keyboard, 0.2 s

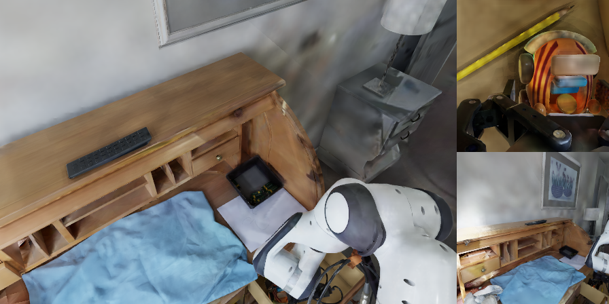R 192 1118 359, -16 99 -4, -96 -17 -24, 88. Camera 1171, 0 74 68, 100 0 0

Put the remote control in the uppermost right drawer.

> d11 r32 s5 k1 l2
